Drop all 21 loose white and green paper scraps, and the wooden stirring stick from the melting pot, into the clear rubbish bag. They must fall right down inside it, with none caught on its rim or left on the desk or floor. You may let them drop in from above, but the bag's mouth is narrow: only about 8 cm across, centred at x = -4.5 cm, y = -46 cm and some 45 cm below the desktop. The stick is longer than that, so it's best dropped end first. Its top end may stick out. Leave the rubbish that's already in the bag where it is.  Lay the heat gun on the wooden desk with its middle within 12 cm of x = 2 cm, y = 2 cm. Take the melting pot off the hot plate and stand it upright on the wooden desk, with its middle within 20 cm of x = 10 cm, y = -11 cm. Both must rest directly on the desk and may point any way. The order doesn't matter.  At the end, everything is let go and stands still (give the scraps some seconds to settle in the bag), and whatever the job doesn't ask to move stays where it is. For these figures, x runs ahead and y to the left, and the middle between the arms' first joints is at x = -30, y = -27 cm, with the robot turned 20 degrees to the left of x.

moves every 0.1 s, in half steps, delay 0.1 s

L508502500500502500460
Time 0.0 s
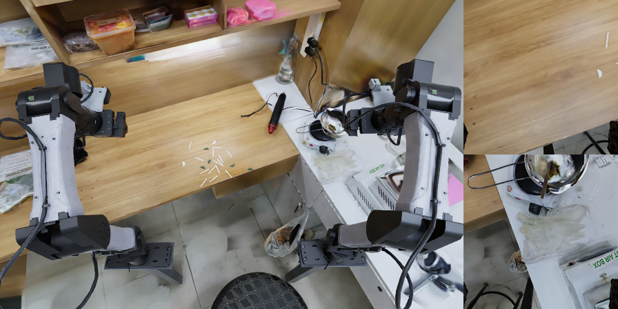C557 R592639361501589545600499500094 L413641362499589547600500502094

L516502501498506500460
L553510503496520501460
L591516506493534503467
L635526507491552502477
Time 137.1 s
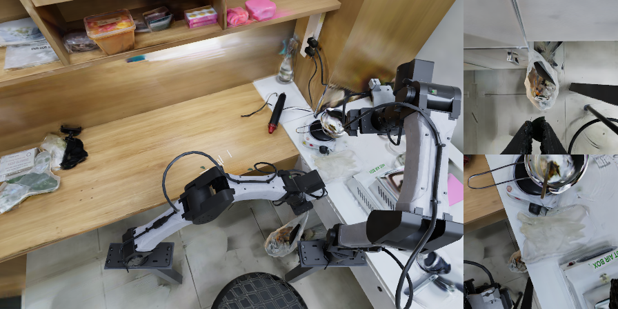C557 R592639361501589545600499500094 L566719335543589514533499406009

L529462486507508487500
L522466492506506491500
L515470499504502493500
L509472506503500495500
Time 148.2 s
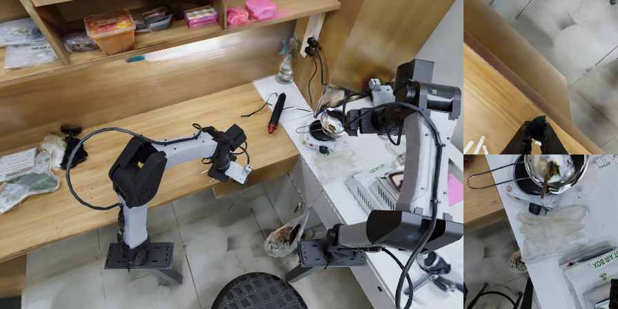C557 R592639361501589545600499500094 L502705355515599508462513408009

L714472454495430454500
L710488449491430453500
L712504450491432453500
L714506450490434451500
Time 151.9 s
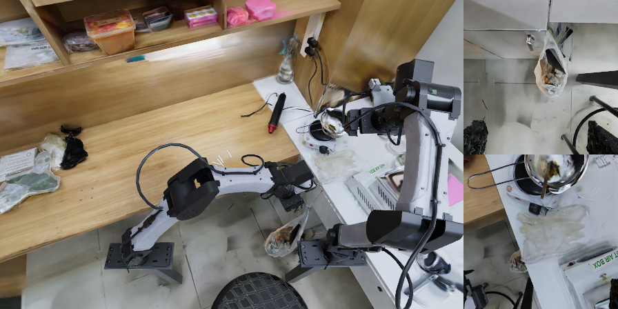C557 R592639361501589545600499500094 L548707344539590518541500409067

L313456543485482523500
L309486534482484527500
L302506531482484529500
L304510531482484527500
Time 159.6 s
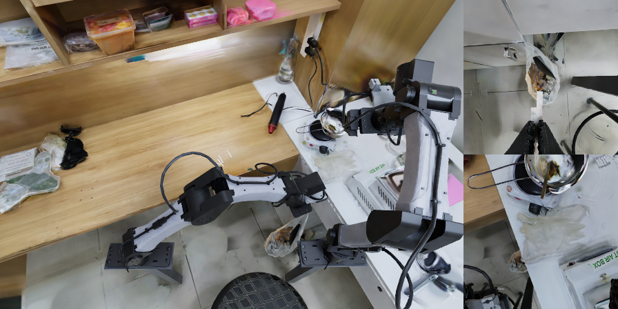C557 R592639361501589545600499500094 L565718333541590513529501404006

L536460501504498482500
L529466500503500486500
L516478499502500490500
L508486502
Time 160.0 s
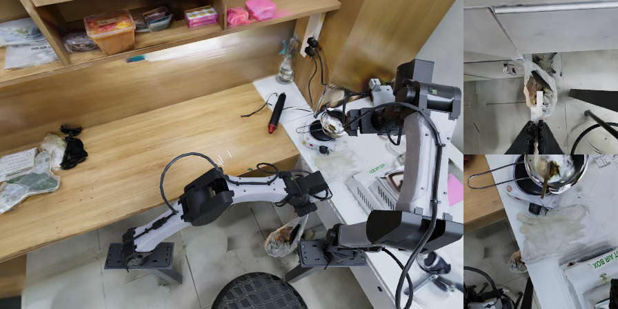C557 R592639361501589545600499500094 L569715333547587515529500404006

L504488503
L500490500
L498492500
L498492500
L498492500
L498492500
L498492500
L498492500
L498494500
L498494500
L498494500
L498494500
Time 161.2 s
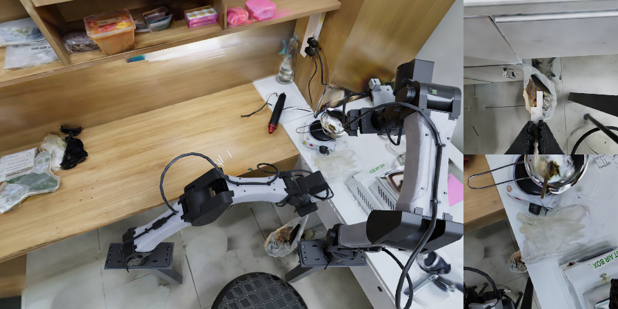C557 R592639361501589545600499500094 L570714334549586515530500404006

hold
L496502499
L496506499
L498506500
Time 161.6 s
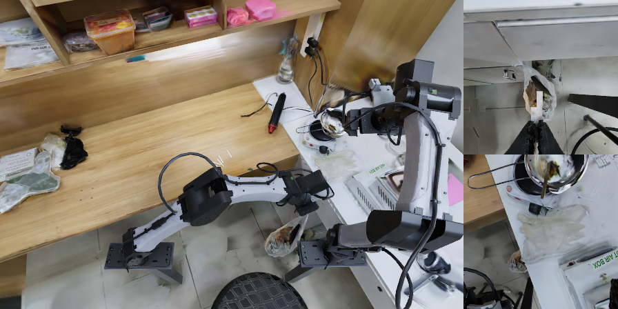C557 R592639361501589545600499500094 L570713334549586515530500404006

hold
hold
hold
L495498505500500502516
L490494508499502504516
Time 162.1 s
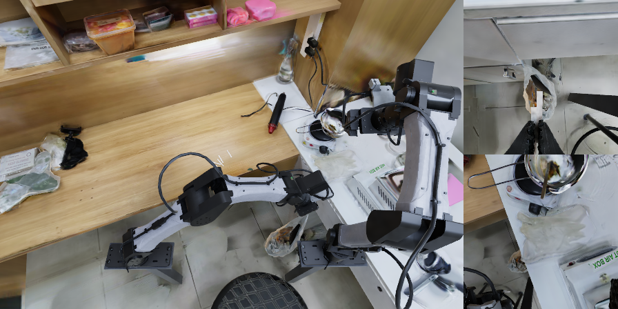C557 R592639361501589545600499500094 L570713333549586515530500404008

L463476529500504512510
L437456546500506518500
L404434572501512527500
L380416598499514533500
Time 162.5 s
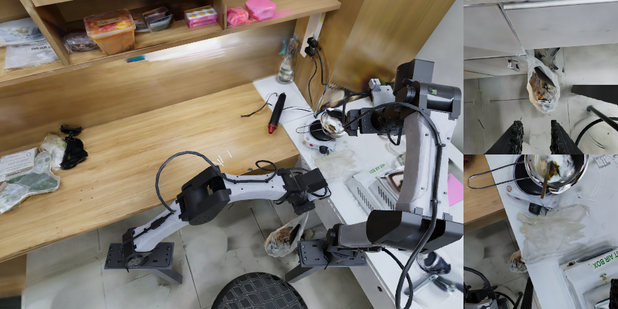C557 R592639361501589545600499500094 L563711337543589515528503404021

L361428608498518538500
L349450600494522542500
L340488584488526549500
L338512573486530550500
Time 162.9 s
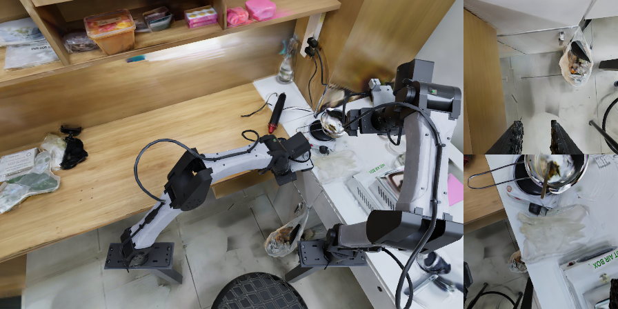C557 R592639361501589545600499500094 L543700359528594517524510403021

L357528559482530547500
L372548547479528545500
L408568522477522540500
L433592499476518536500
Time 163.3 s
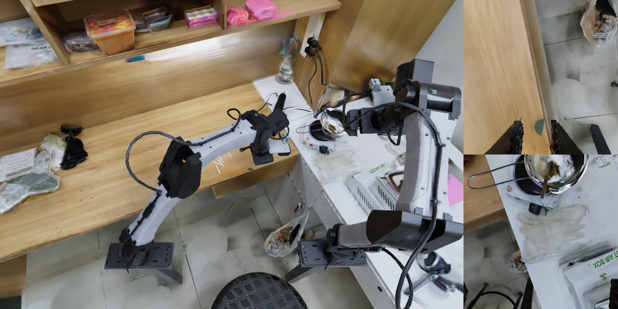C557 R592639361501589545600499500094 L526697372516598514514512402021

L453590482477512532500
L463572480481508525500
L473552482484506519500
L478542485487504516500
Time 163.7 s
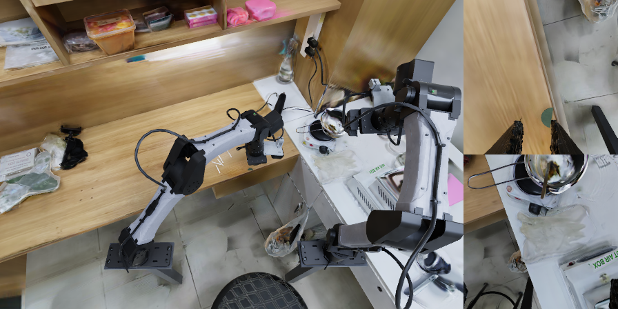C557 R592639361501589545600499500094 L523704372509599509509508401021

L478540485487504514500
L478542487487502514500
L478544487487502514500
L478542485487502514500
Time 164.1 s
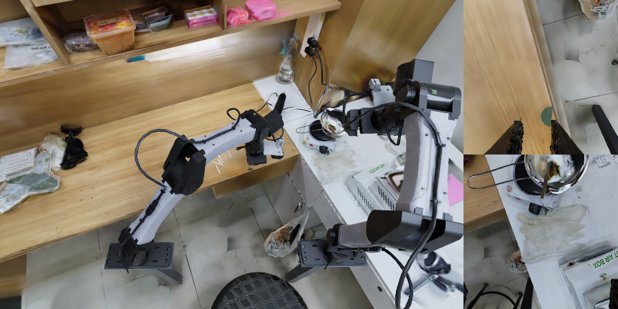C557 R592639361501589545600499500094 L522704371509599508509508401021

L482538486487502514500
L486526489490502510500
L493510494495500505500
L496498497
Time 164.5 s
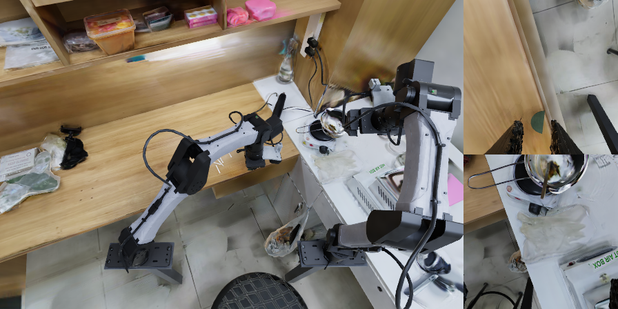C557 R592639361501589545600499500094 L520710370502600503507503400021

L500494500
L502494502
L502494502
L502494502
